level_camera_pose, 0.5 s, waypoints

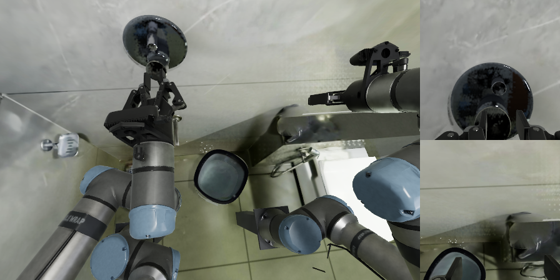R 365 429 294, -3 88 47, 100 -1 8, 88. L -107 333 275, -9 -1 100, 97 -23 9, 35. Camera 1457, 6 94 35, 100 -6 0
R591607323497588547600499508088 L473583319491499600597477509035

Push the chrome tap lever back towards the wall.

L475595315491500600599489509036
